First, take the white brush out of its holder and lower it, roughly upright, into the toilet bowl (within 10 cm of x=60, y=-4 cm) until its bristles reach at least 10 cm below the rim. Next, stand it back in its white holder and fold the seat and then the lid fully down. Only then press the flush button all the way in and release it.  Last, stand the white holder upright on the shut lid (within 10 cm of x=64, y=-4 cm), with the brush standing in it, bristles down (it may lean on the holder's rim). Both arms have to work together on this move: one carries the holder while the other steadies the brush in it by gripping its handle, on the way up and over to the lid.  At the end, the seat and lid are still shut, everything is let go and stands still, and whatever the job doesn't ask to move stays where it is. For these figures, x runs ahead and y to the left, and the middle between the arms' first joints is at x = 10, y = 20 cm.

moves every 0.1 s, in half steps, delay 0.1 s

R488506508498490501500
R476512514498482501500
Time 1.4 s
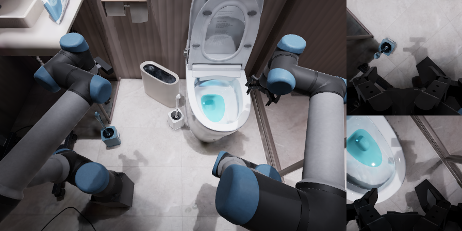C560 R597676369501600499573499432085 L421675373497600498573501431085

R448524530497460502500
R422536545495442503500
R395548559492422503500
R374558571492406503500
R361564577491398504500
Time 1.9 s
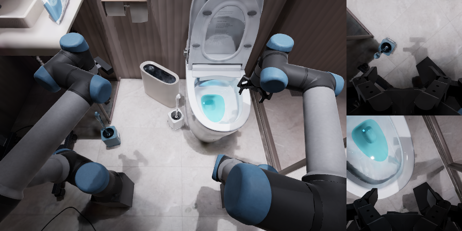C560 R589679374500600497586498449085 L421675374497600498573501431085

R352568581492392503500
R349570583492390503500
R344572584492388503500
R343574585493388500500
R341576583493386500500
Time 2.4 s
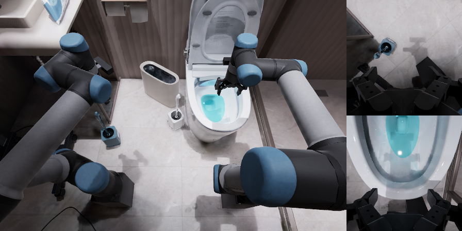C560 R567689387501600493600499502085 L421675374497600498573501431085

R340576584494386499500
R340578584496386501500
R337578584497388499500
R337580584497388499500
R335580585499388498500
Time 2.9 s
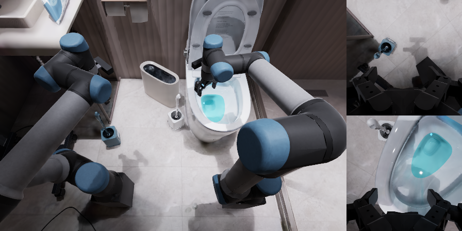C560 R544700400506600493582500557085 L421675374497600498573501431085

R335580585499388498500
R340578582502392499500
R347574577502396499500
R372564565502414499500
R395552552502430499500
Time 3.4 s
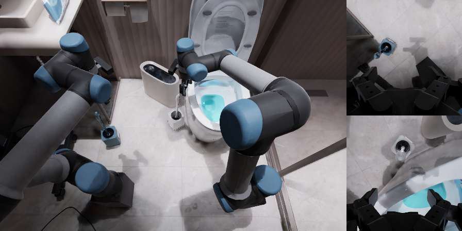C560 R520711413509600497538499592085 L421675374497600498573501431085

R429536534501452497500
R456524520499470498500
R477514508499484498500
R488508503500492500500
R494506499
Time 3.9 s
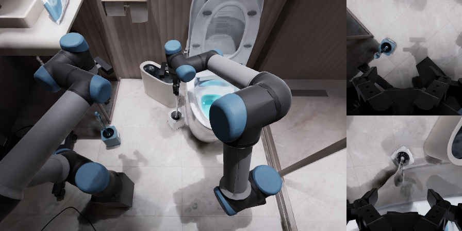C560 R510716418510599500515498599085 L421675374497600498573501431085

R497504499
R499504498
R501504497
R501504497
R501504497
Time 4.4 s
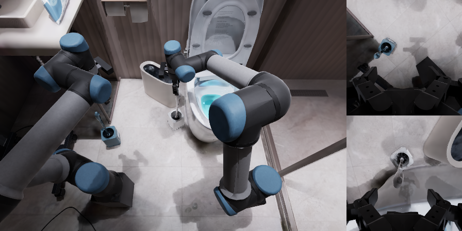C560 R509716418510600501513498599085 L421675374497600498573501431085

R501502497
hold
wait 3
R500508490501500502470
R503516479504500502470
R504546481504500502470
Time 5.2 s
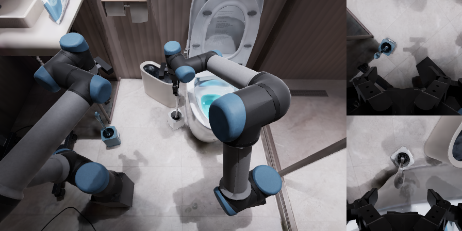C560 R509717417510600500513498599085 L421675374497600498573501431085

R506572484
R507594493504500502478
R509612499503500501492
R510606500
R509596503
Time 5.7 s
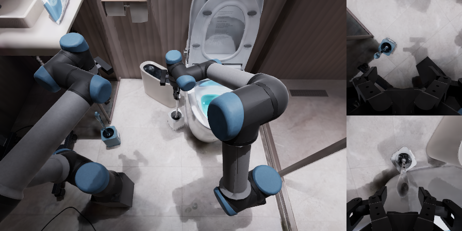C560 R510728415509600502513497599055 L421675374497600498573501431085

R509568503
R508544504
R507524503
R505512504
R505506504
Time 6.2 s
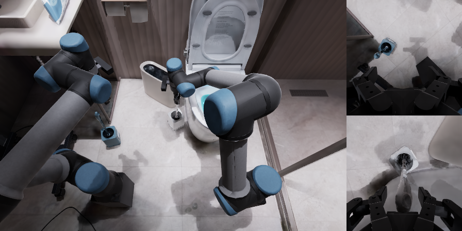C560 R510738415509600502513497599055 L421675374497600498573501431085

R505502504
R504500502
hold
hold
hold
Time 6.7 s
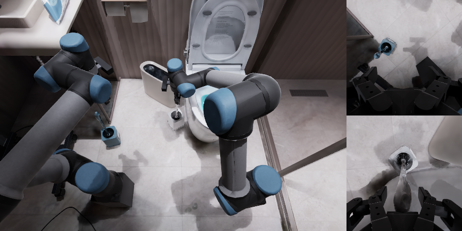C560 R511739416509600502513497599055 L421675374497600498573501431085

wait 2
R497498499501500502460
R497496499501500502460
R497496499501500502460
R498496501
R498496501500500500460
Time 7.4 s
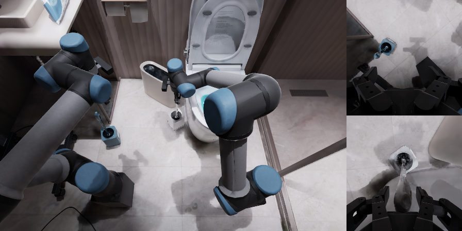C560 R511739415509600502513497599040 L421675374497600498573501431085

R498496501500500500468
R500480500500500500475
R500462500500500500475
R499434503500500500475
R499410503
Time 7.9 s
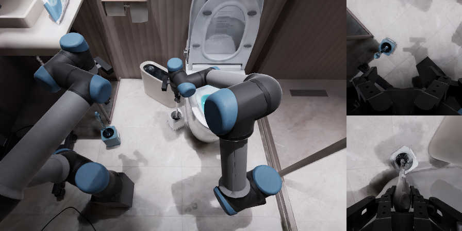C560 R511737415509600502513497599025 L421675374497600498573501431085

R499380503
R499356503
R499342503
R499332503
R499350503
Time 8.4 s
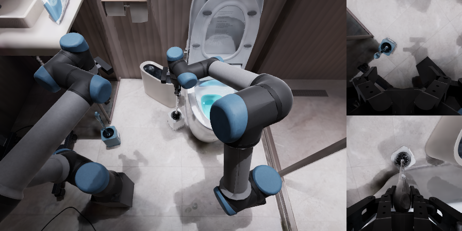C560 R511719415509600502513497599025 L421675374497600498573501431085

R499370503
R501410502
R500442500
R501468502
R499484503
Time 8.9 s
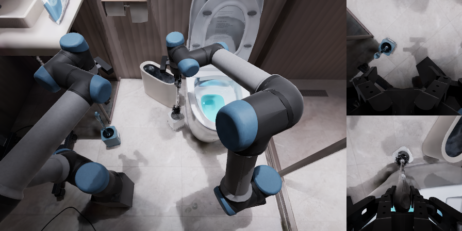C560 R511702415509600502513497599025 L421675374497600498573501431085

R499490503
R499494503
R499496503
hold
hold
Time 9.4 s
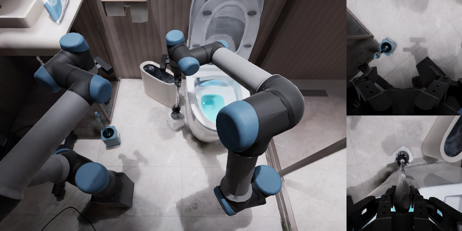C560 R511701416509600502513497599025 L421675374497600498573501431085

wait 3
R500482500
R500462500
R498418501
R495380503499500498490
R493334504
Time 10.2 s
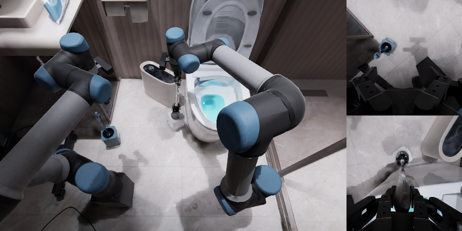C560 R511696416509600502514497599025 L421675373497600498573501431085

R492302506498500497490
R491280504
R489266502
R496262501498500497490
R503262501
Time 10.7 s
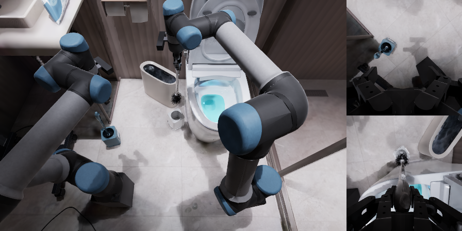C560 R510667417510600501514497599025 L421675373497600498573501431085

R534286496497500495490
R562310495
R610356491
R650394490
R682434488496500498490
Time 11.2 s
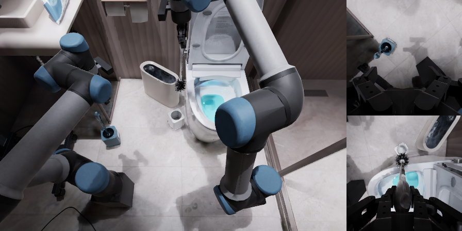C560 R516636417511599500514498599025 L421675373497600498573501431085

R705460485
R715482482
R720496479
R708524480
R695548481499500498490
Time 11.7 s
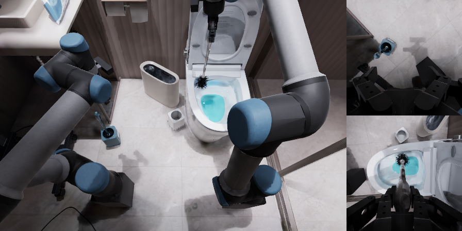C560 R546629416512599499514499599025 L421675373497600498573501431085

R657586486
R622616487
R581640491
R549654494
R527662494
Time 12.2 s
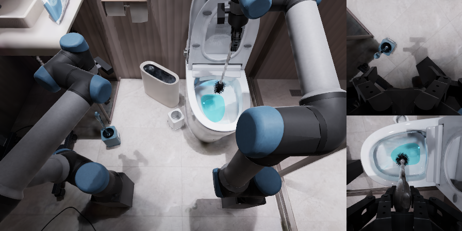C560 R569642414512599499514499599025 L421675373497600498573501431085

R514664495
R507664496
R502664496
R501644497
R501624497
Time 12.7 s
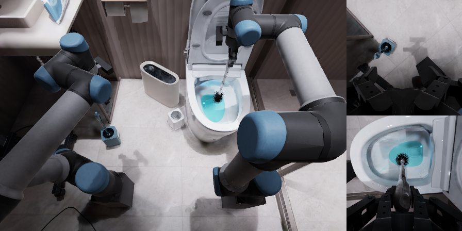C560 R571665414513599499514499599025 L421675373497600498573501431085

R501588497
R501560497
R501536497
R501522497
R501514497
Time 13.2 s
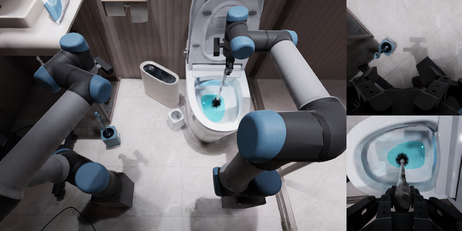C560 R571677413513599499514499599025 L421675373497600498573501431085

R500512500
R500510500
R500506500
hold
hold
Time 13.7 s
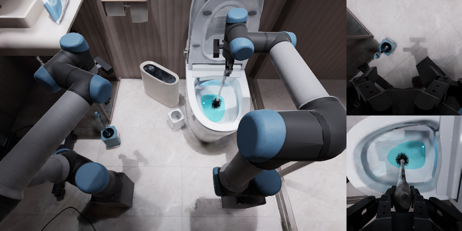C560 R571679413513599499514499599025 L421675373497600498573501431085

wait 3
R500478500
R502460499
R500414500
R500374500
R500336500
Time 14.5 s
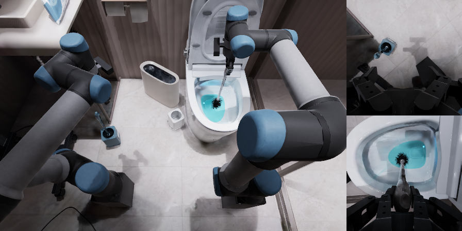C560 R571675413513599498514500599025 L421675373497600498573501431085

R500310500
R492296498
R483290500
R446310503
R413332503
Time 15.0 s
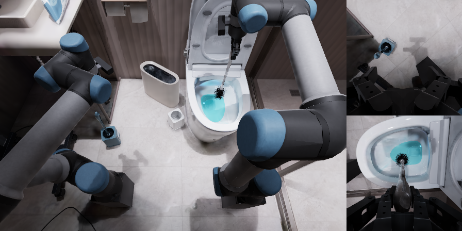C560 R571648414513599498514500599025 L421675373497600498573501431085

R363376508
R326416511
R297450514
R278472515501500502490
R271496515
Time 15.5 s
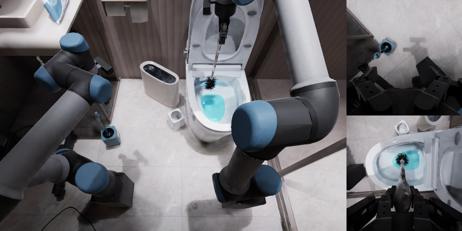C560 R551631415513599499514500599025 L421675373497600498573501431085

R267512516502500503490
R290552511
R313586509504500502490
R361634502
R402670498505500504490
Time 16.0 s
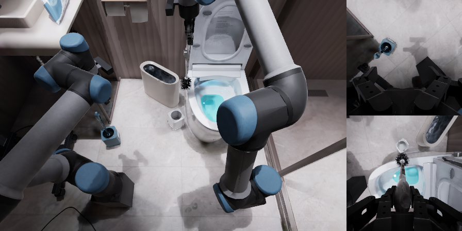C560 R519635418512599499514499599025 L421675373497600498573501431085

R441700494
R470718491
R487726487
R497730485505500504490
R502722484
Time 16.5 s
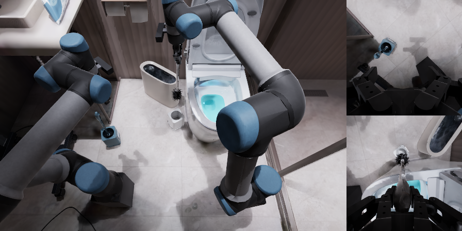C560 R510665418511599501514498599025 L421675373497600498573501431085

R504712485
R504676488
R504644488
R502598492
R501560494
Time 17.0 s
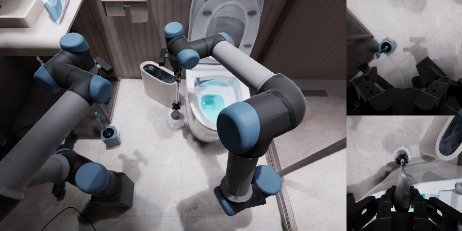C560 R511694416510599503514496599025 L421675373497600498573501431085

R501534497
R499516498
R500508500
R500504500
hold
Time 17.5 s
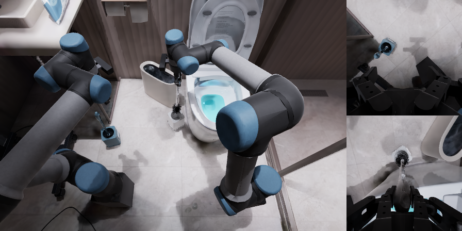C560 R511700416510600503514496599025 L421675373497600498573501431085

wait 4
R500516500
R500532500
R500560500
R500582500
R500598500
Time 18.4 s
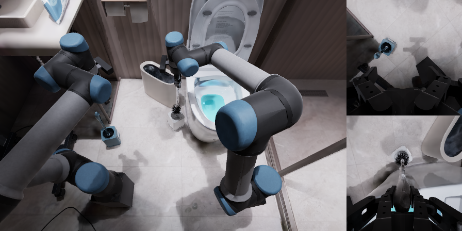C560 R511704416509600503514496599025 L421675373497600498573501431085

R500608500
R500614500
R500616500
R500614500
R500612500
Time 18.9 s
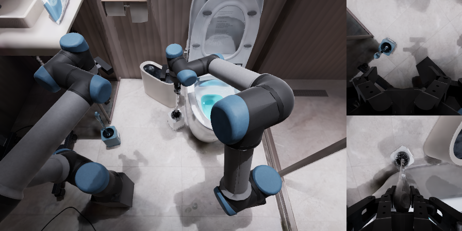C560 R511720416509600503514496599025 L421675373497600498573501431085

R501596497
R501584497
R501568497
R500558500
R500540500
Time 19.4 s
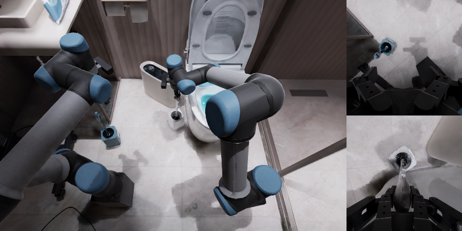C560 R511734416509600503514496599025 L421675373497600498573501431085

R500526500
R500514500
R500506500
hold
hold
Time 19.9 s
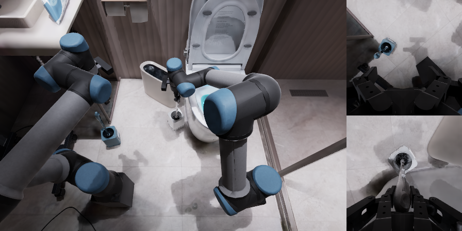C560 R511738416509600503514496599025 L421675373497600498573501431085

hold
hold
R500498500501500502530 L500500500500500500475
R500498500501500502530 L500500500500500500475
R500496500501500502530 L500500500500500500475
R500496500500500500530
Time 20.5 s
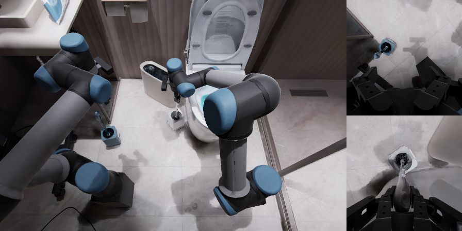C560 R511738416509600503514496599025 L421675373497600498573501431081

R497478499500498500529 L515496514504500495483
R496462501500498500514 L531492528506502491500
R492422498 L563484557512504482500
R487390499 L591476581518506473500
R492374484501502502500 L613468602524506467500
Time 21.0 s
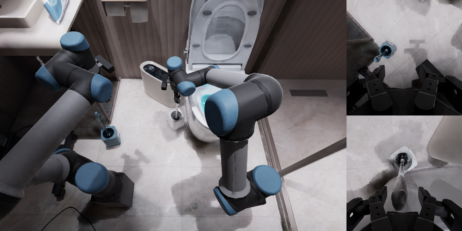C560 R511734416509600502514496599055 L424674376500600501572500431060

R498368468501504502500 L628464614526508463500
R511374434501510504500 L642460628528510459500
R521382406500516507500 L656456638531510457500
R532392379500520510500 L665452647534512453500
R541402361498524511500 L671450652535512452500
